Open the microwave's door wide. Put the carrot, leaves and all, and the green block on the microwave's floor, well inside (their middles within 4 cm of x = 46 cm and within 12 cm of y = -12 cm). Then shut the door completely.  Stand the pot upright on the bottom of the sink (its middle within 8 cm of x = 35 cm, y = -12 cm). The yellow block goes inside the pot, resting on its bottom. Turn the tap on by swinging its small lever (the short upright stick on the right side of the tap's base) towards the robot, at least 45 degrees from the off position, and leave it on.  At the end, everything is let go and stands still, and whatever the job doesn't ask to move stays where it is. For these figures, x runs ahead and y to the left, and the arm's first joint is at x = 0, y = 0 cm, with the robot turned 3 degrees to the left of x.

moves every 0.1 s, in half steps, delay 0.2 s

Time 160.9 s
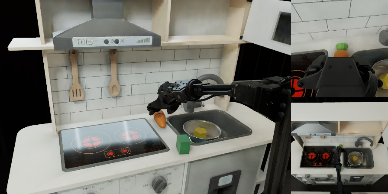C523 R514585426483570569403500476050

R508518506497502500474
R508506503497502500474
R507500502499502499485
R507500502499502499489
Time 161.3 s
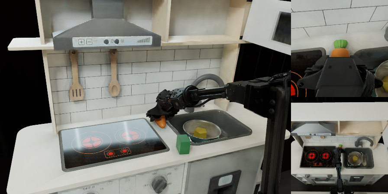C523 R513592428483571568403500476038

R506500503500502500489
R504500501500502500489
R507500502
R504500501
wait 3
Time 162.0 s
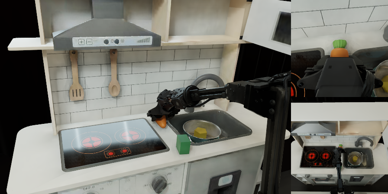C523 R514592428484571569403500477036

R499468496
R496434493501500501490
R515398480501510507490
R530360474507520516490
R557348473514534520490
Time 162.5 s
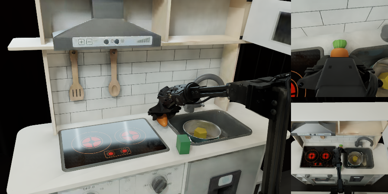C523 R515588427486574566402500479036

R578354475517548523490
R587362472519554523490
R585362471525554523490
R583364473531552523490
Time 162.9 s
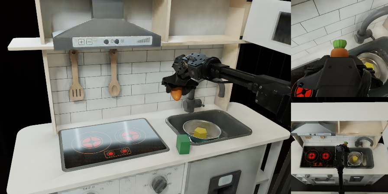C523 R525566423493571571401489501036

R582368479535550522490
R564390505535540516490
R549410531532532511490
R535420569539526509490
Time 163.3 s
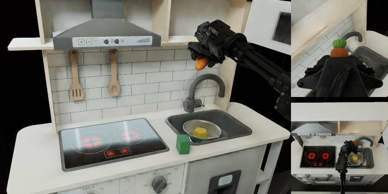C523 R543538419514555582412468536036

R531424598545522509490
R518458608534514506490
R506484605523508506490
R494512592511504503490
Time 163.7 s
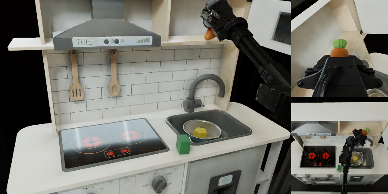C523 R551519433527531591423450540036

R489530575
R489532546
R494524525
R498506507503500500514
